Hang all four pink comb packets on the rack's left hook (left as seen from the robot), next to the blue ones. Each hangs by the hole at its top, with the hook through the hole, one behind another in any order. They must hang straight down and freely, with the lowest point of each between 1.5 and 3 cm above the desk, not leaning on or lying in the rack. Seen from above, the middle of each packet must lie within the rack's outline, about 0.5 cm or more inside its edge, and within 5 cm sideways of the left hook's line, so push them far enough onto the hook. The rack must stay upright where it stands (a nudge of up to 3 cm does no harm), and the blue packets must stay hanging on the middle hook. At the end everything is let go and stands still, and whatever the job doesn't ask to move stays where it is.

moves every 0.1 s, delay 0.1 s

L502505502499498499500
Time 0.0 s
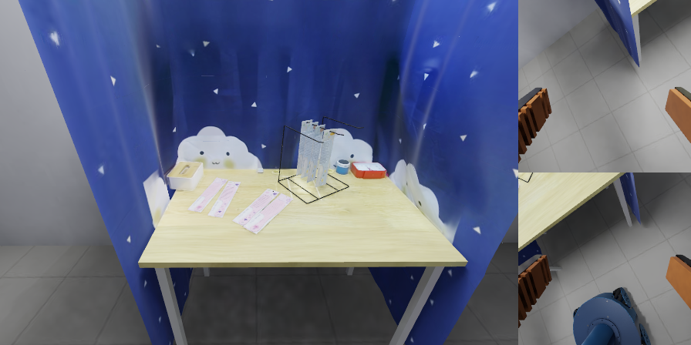C529 R621546285500583556584530456068 L380551305501582557584530455068 E500529

L505509505497497499500
L508520509494494497500
L512529512491491496500
L516542513488489495500
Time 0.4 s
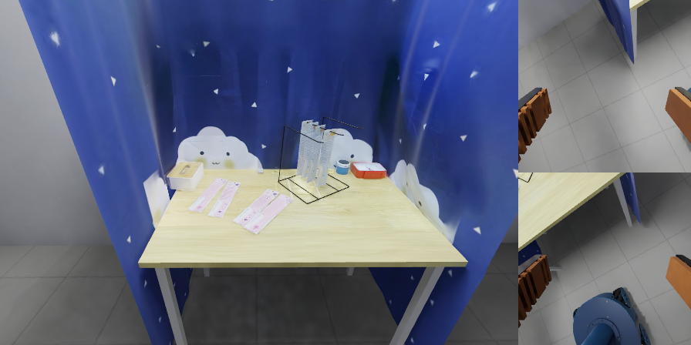C529 R621546285500583556584530456068 L382558307501586551589523460068 E500529

L519551513486486494500
L521556509486486495500
L522558505486486496500
L522558500486486496500
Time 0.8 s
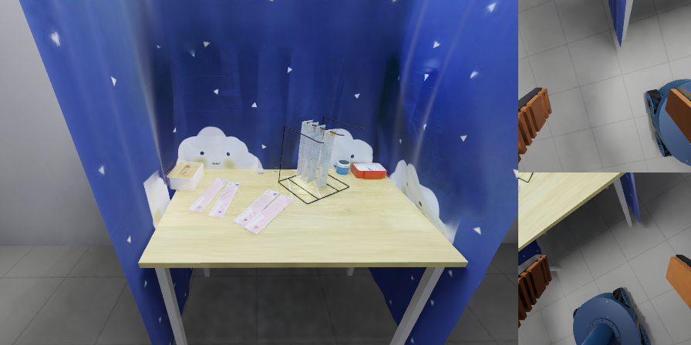C529 R621546285500583556584530456068 L389580312499595532597508477068 E500529

L523557496486487497500
L523556491487488497500
L523554488487488498500
L520545487489490498500
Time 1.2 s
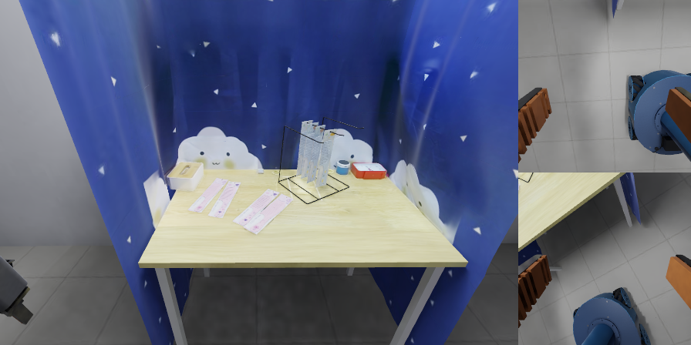C529 R621546285500583556584530456068 L397604309499599512600501498068 E500529

L517537487492493499500
L512524491495495499500
L508514494497497499500
L505506498
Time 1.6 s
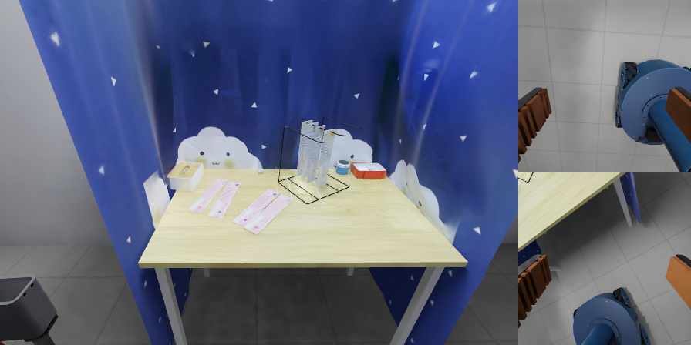C529 R621546285500583556584530456068 L403617305500600500600500509068 E500529

L503502500
L503500501
L502500500
L502500500
L503500501
hold
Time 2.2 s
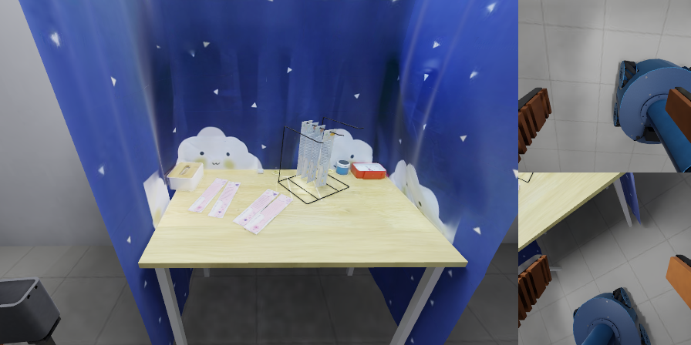C529 R621546285500583556584530456068 L403618304500600500600500509068 E500529

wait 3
B503496495
B507493490
B510489485
B512487483
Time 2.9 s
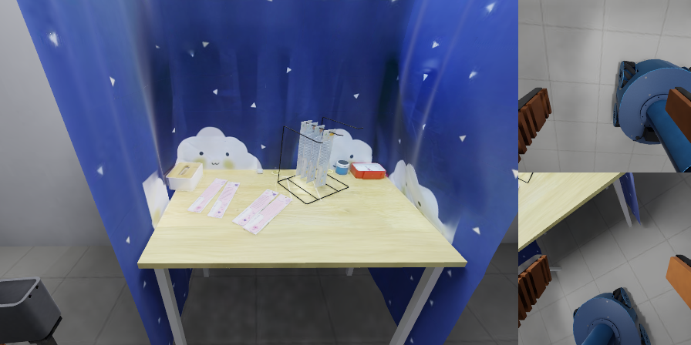C529 R621546285500583556584530456068 L404618304501600500600499509068 E500529

B512486482
B512486481
B512486482
B513486482
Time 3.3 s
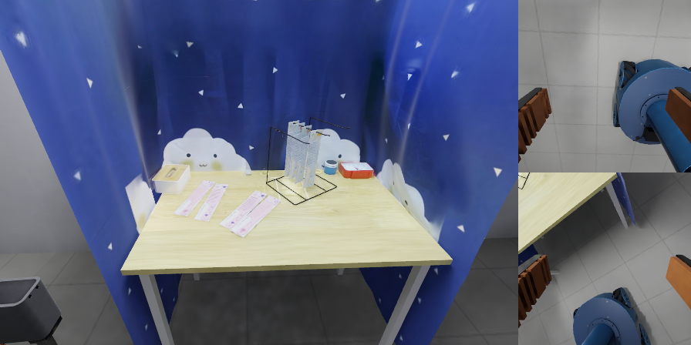C529 R620549283500583556584530455068 L403621305501600500600499508068 E500529

B513486482
B513486482
B513486482
B512486482
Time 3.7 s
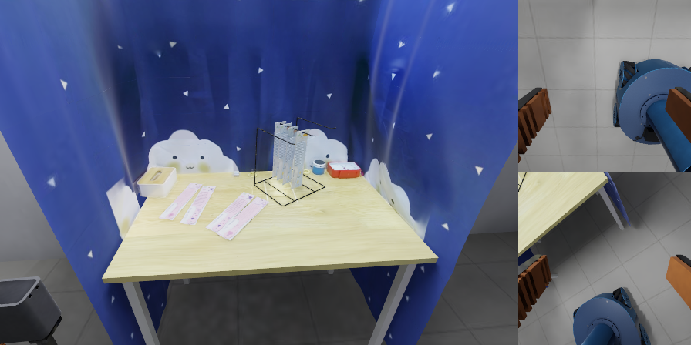C528 R623547287500583556585530456068 L405619306501600500600499510068 E500529

B512485482
B512485482
B513486482
B513486482
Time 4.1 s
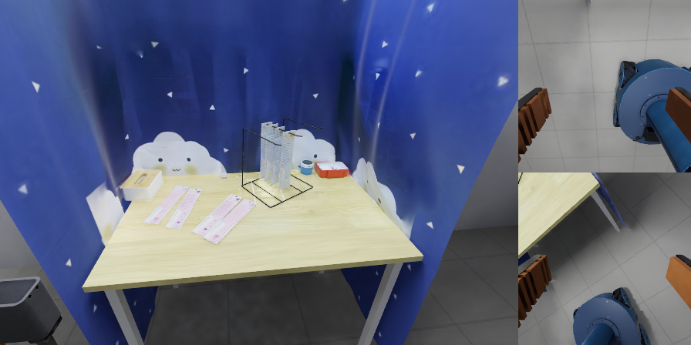C528 R622549285500583556584530456068 L404621305501600500600499509068 E500529

B513486481
B512486482
B512486482
B512486482
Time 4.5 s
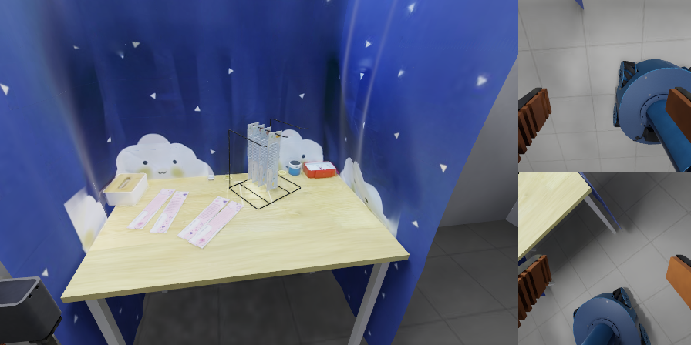C528 R623546285500583556584530456068 L405618306501600500600499509068 E500529

B513486482
B513486481
B513486481
B513486482
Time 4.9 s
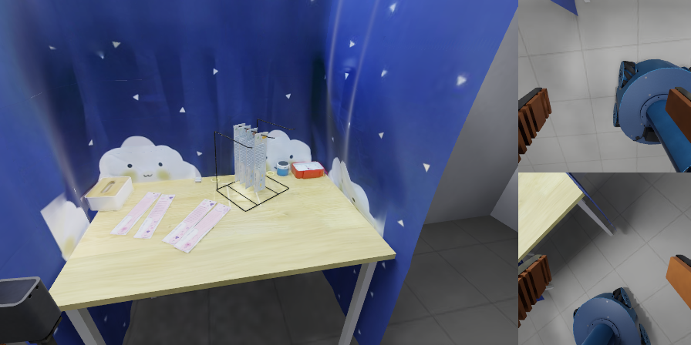C529 R621547282501583556584530455068 L403619305501600500600499508068 E500529

B513486482
B513486482
B512486482
B512486482
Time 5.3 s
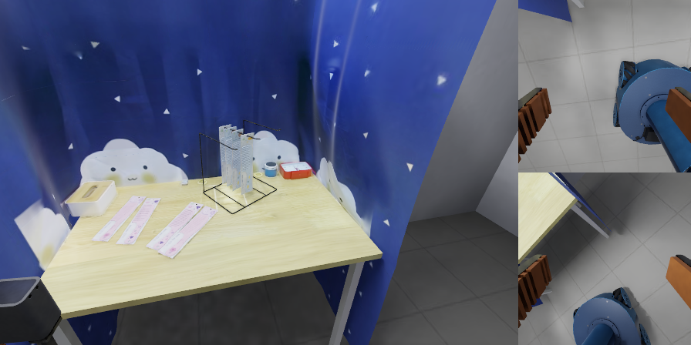C528 R619547282500583556584530455068 L401619303501600500600499509068 E500529

B512486482
B513486482
B513486482
B513486482
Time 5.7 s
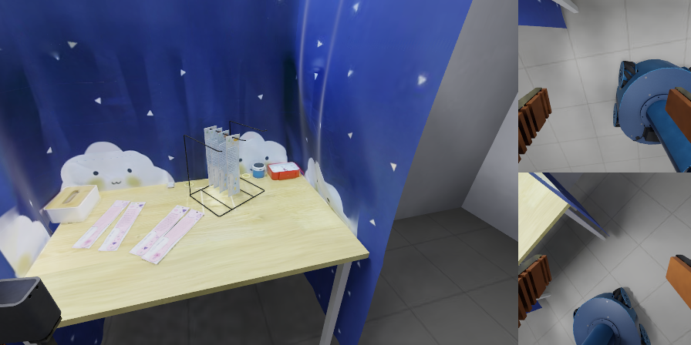C528 R622545285500583556584530456068 L404618305501600500600499509068 E500529

B513486482
B513486482
B513486482
B512486481
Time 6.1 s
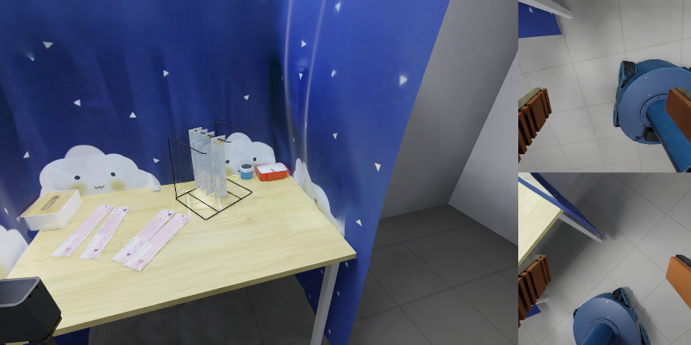C529 R621546284500583556584530455068 L403618305501600500600499509068 E500529

B512486482
B512486482
B513486482
B513486482
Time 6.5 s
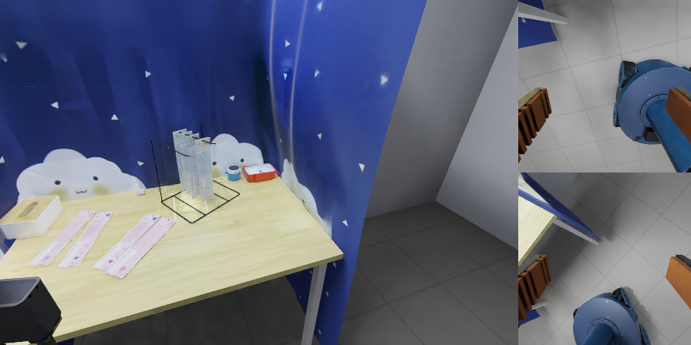C529 R619544287500583556585530456068 L401616306501600500600499510068 E500529

B513486482
B513486481
B513487481
B513487482
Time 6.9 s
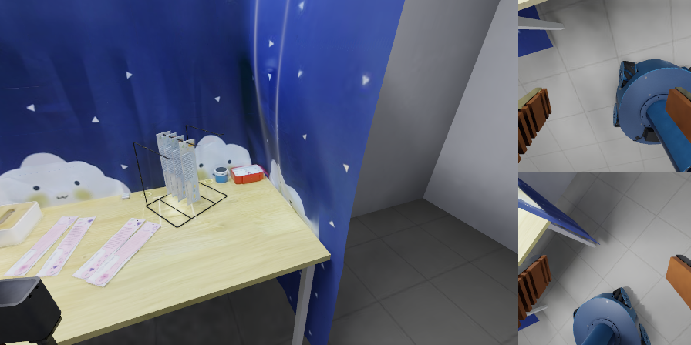C528 R622545286500583556585530456068 L404618305501600500600499510068 E500529

B513487482
B512486482
B512486482
B512486482
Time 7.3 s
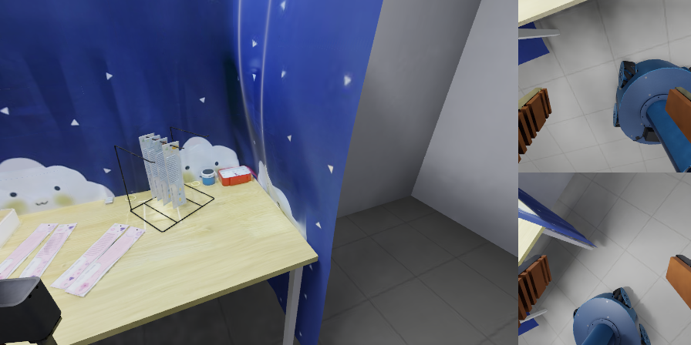C529 R623549287499583556585530456068 L405621305501600500599499510068 E500529

B513486482
B513486482
B513486482
B513486481
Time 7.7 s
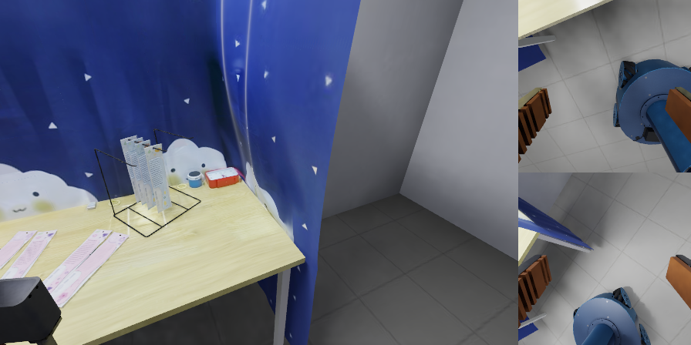C528 R622544285501583556584530454068 L405616309501600500600499508068 E500529

B513487482
B513494482
B513501483
B514507484
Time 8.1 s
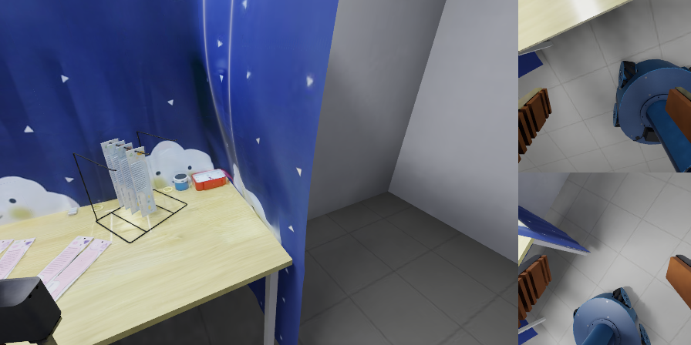C528 R621543288499583556585530457068 L403615306501600500599499510068 E500529

B514511485
B514512485
B513513485
B513513484
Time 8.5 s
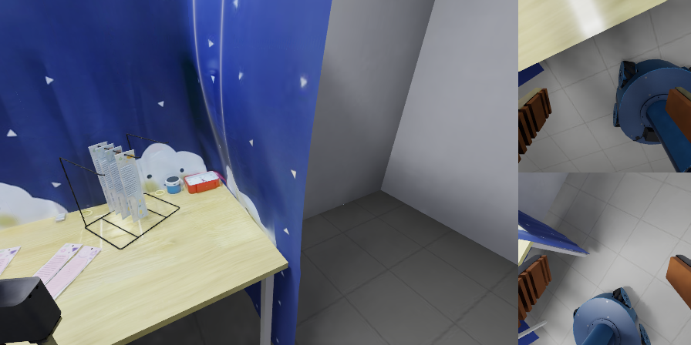C528 R624548287499583556585530457068 L406620305501600500599499510068 E500529

B513513484
B513513484
B513513484
B513513485
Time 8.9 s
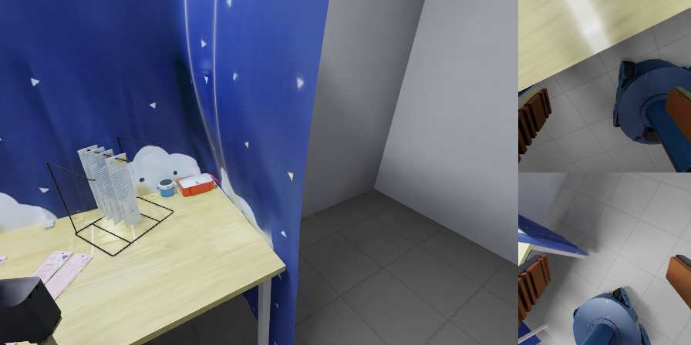C529 R622549285499583556585530456068 L404621304501600500600499510068 E500529

B513513485
B513513485
B513513485
B513514485
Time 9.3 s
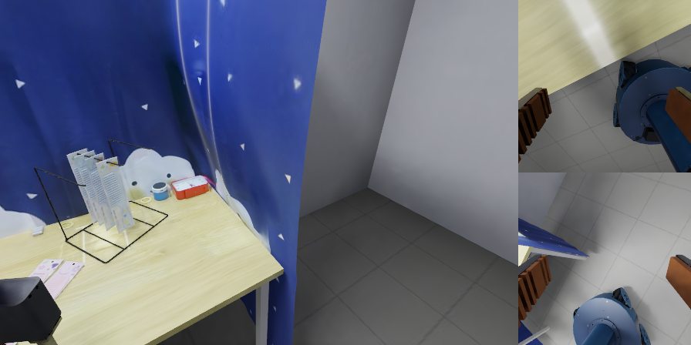C528 R621544287500583556585530456068 L403616306501600500600499510068 E500529

B513514484
B513514484
B513513484
B513513484
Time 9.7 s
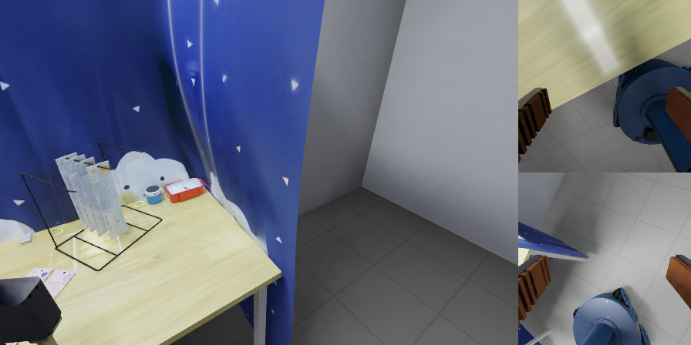C529 R622547285500583556584530456068 L404619305501600500600499509068 E500529

B513513485
B513513485
B513513485
B513513485
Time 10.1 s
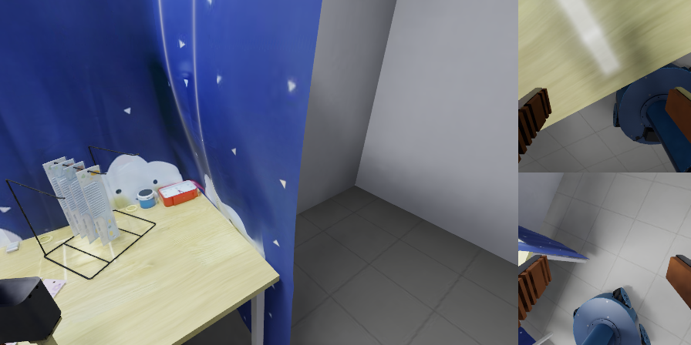C529 R618548284501583556584530455068 L401621307501600500600499508068 E500529

B513513485
B513513485
B513513484
B513513484
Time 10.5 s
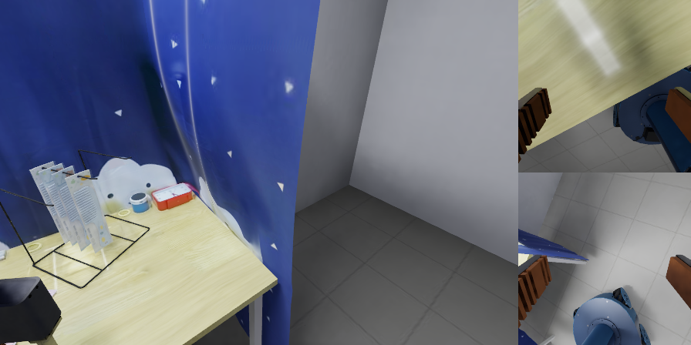C528 R622546286500583556585530456068 L404619305501600500600499510068 E500529

B513514484
B512514485
B512514485
B513513485
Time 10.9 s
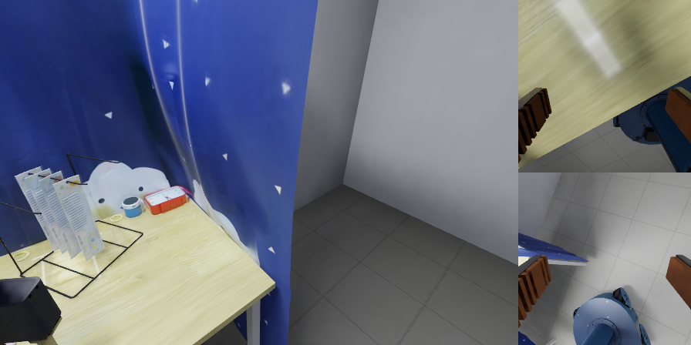C528 R622548287500583556584530455068 L404620308501600500600499509068 E500529

B509510489
B506506493
hold
hold
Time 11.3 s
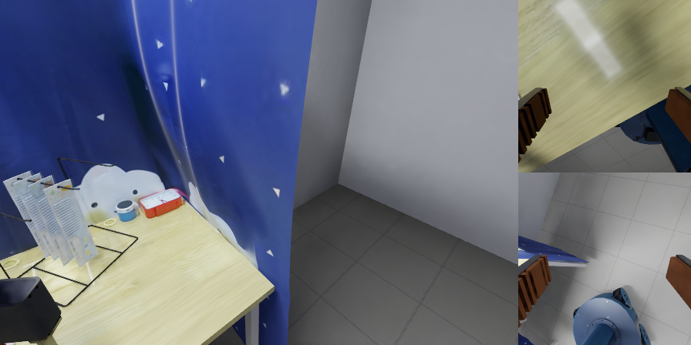C529 R620547284500583556584530456068 L403619304501600500600499509068 E500529

hold
hold
E780517
E780517
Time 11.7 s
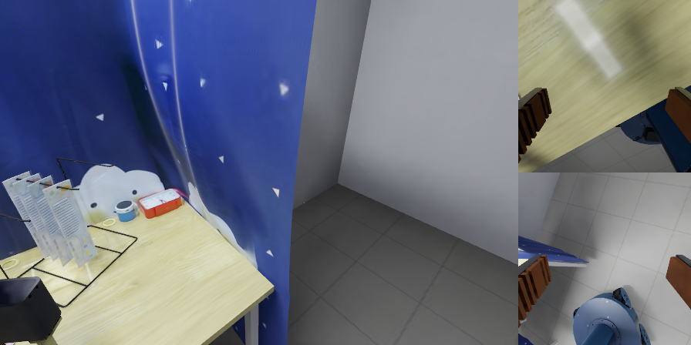C529 R620547284500583556584530456068 L403619304501600500600499509068 E506529

E738507
E668500
E596500
E528500
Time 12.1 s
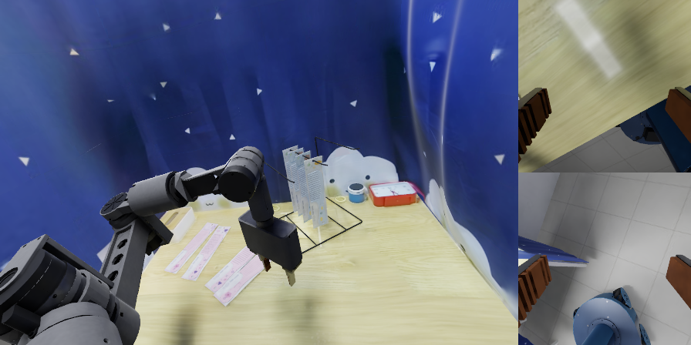C525 R615546176542583537522530407068 L487619354500600500572499431068 E550532

hold
hold
L497501505
L494503510
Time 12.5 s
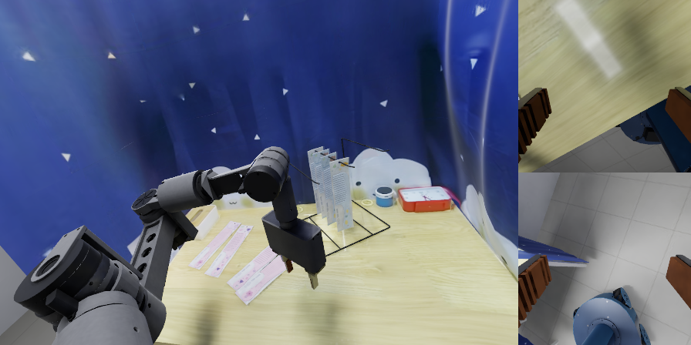C524 R610548169545583534515530406068 L496620355500600500566499425068 E556532

L488507522500500501500
L482510531
L475513542
L471515550
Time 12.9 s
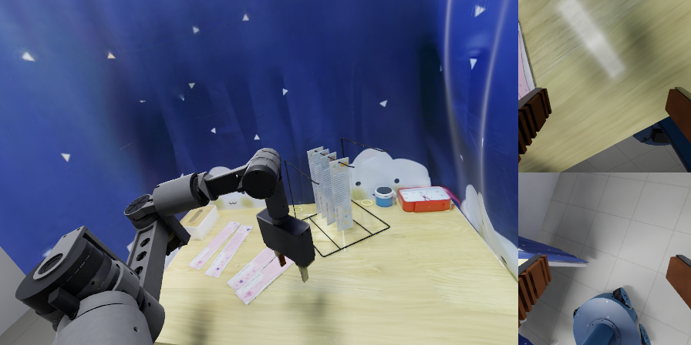C524 R610548169545583534515530406068 L490623366500600500565500424068 E556532

L469518551500500500500
L469520551
L474522541
L480523531
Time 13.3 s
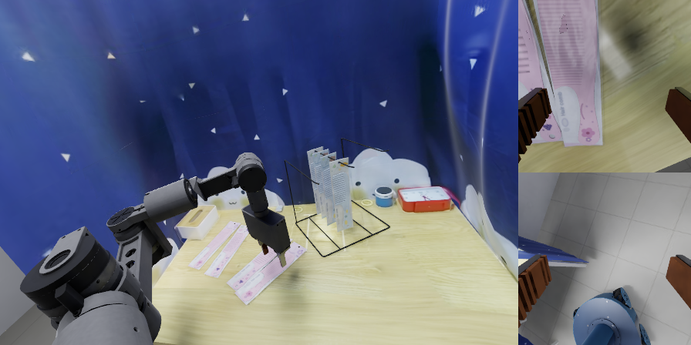C524 R610548169545583534515530406068 L478631386500600500565500424068 E556532

L488519518
L494514508
L498507502
L500502500
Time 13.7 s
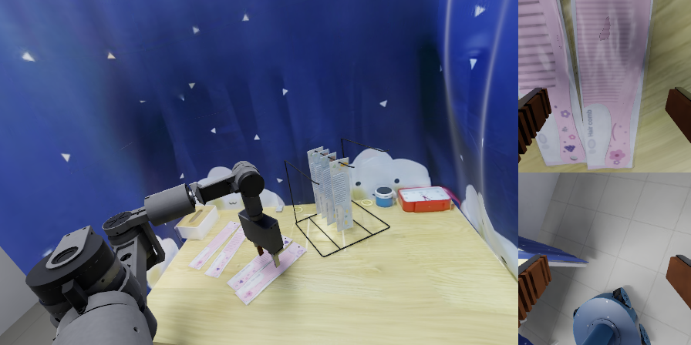C524 R610548169545583534515530406068 L473638393500600500565500424068 E556532

hold
hold
L504504498
L508508496
L508514495
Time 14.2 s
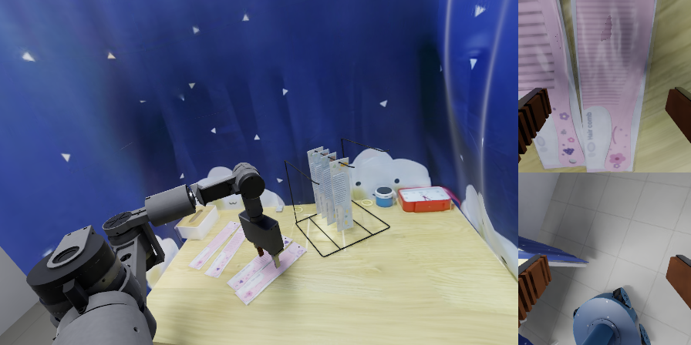C524 R610548169545583534515530406068 L474639393500600500566500425068 E556532

L508519496
L505517498
L501513499
L499509499
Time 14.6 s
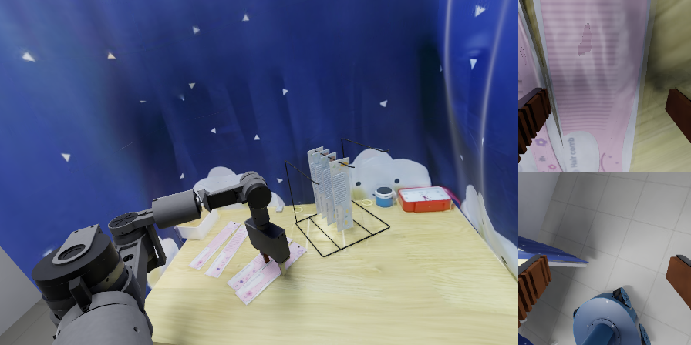C524 R610548169545583534515530406068 L476645392500600500566500425068 E556532

L500507500
L503504497500501500500
L505501493
L507500491
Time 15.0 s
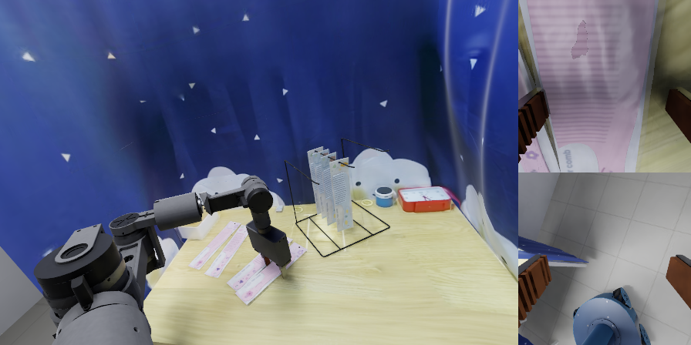C524 R610548169545583534515530406068 L477648391500600500565500424068 E556532

L507500491
L506500492
L506500493
L503495497
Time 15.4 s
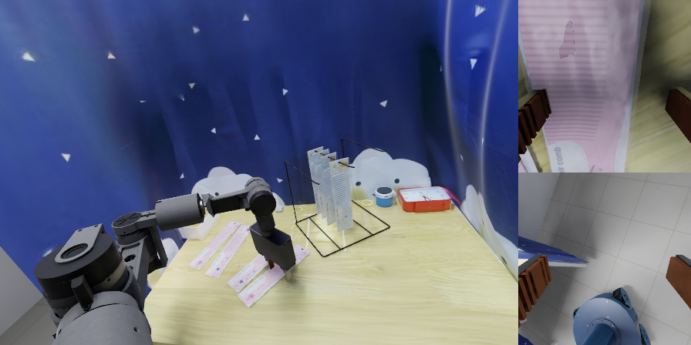C524 R610548169545583534515530406068 L480648387500600500565500424068 E556532

L500490500
L496484505
L492479509
L492489509
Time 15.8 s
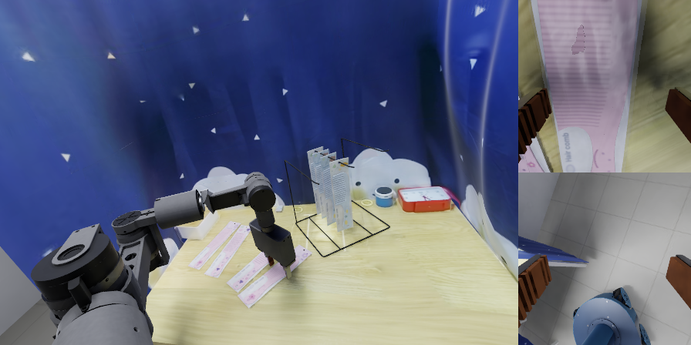C524 R610548169545583534515530406068 L480644387500600500564500424068 E556532

L494502507
L497504503
hold
hold
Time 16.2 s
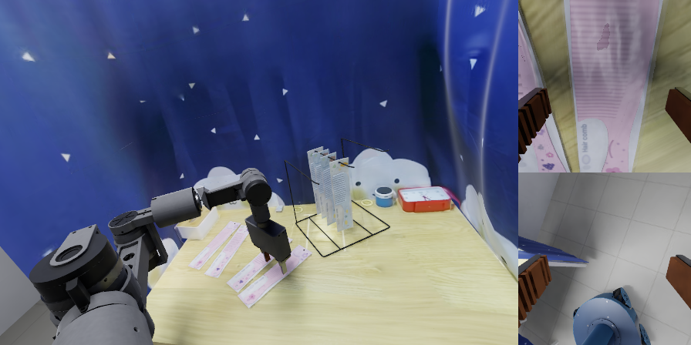C524 R610548169545583534515530406068 L478642390500600500565500424068 E556532

hold
L501505499500502500500
L502510498500504500500
L502513499
L501514500
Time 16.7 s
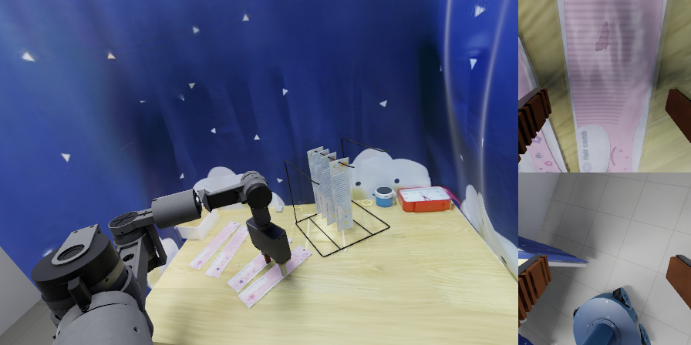C524 R610548169545583534515530406068 L477645390500600500563500422068 E556532

L500511500
L500508499
L500504500500501500481
L500501500500501500481
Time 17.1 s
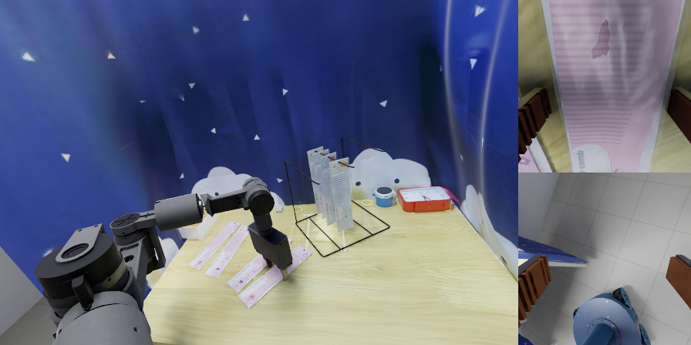C524 R610548169545583534515530406068 L478649390500600500562500422064 E556532

L500500500500500500490
L500500500500500500490
L500500500500500500490
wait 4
L500498500
L500495500
L501487500504498501490
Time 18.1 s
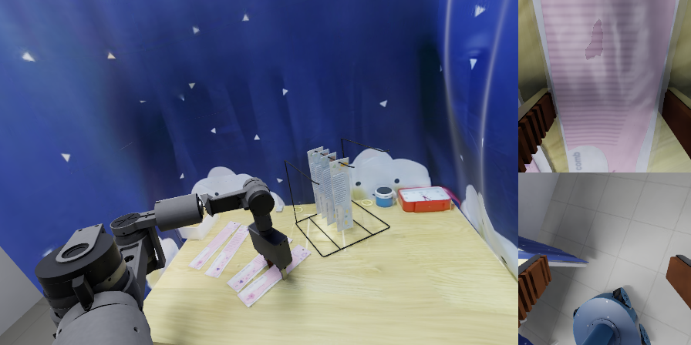C524 R610548169545583534515530406068 L478649390500600500562500421059 E556532

L501480499508496502490
L504475497516492504490
L506472495522489505490
L510474491524488503490
